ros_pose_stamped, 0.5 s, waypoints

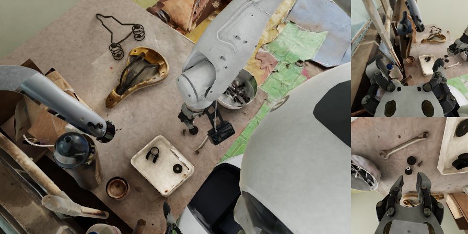R 303 -34 69, 0 2 -100, 20 98 2, 35. L 186 274 258, 97 -12 -20, -13 -99 -5, 120. Camera 123 225 929, 24 -24 -94, -71 -70 0
right_pose: {position: {x: 0.3032, y: -0.0340, z: 0.0695}, orientation: {x: -0.102, y: -0.995, z: -0.008, w: 0.001}}
right_gripper: {position: 0.0350}
left_pose: {position: {x: 0.1864, y: 0.2741, z: 0.2576}, orientation: {x: 0.771, y: -0.066, z: 0.634, w: 0.024}}
left_gripper: {position: 0.1202}

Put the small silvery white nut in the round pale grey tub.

right_pose: {position: {x: 0.3068, y: -0.0421, z: 0.0546}, orientation: {x: -0.047, y: -0.999, z: -0.002, w: -0.002}}
right_gripper: {position: 0.0346}
left_pose: {position: {x: 0.1865, y: 0.2743, z: 0.2577}, orientation: {x: 0.771, y: -0.065, z: 0.634, w: 0.023}}
